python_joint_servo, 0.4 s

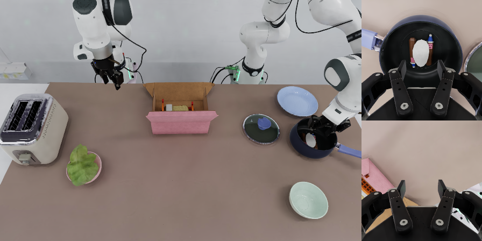R joints -1 -28 11 -138 6 107 41, 380 -308 211, -3 0 -100, -53 -85 1, 60. L joints 0 6 12 -118 0 122 24, 536 559 102, -4 2 -100, -16 -99 -2, 60. Camera 1052 -32 900, -58 1 -81, 0 100 2
right.servo_j([-0.012, -0.492, 0.198, -2.402, 0.104, 1.876, 0.710])
right.gripper.move(0.060)
left.servo_j([-0.008, 0.102, 0.208, -2.067, 0.004, 2.135, 0.420])
left.gripper.move(0.060)

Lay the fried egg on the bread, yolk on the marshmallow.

right.servo_j([-0.028, -0.307, 0.178, -2.195, 0.260, 1.660, 0.956])
left.servo_j([0.001, 0.203, 0.201, -2.129, -0.018, 2.306, 0.433])
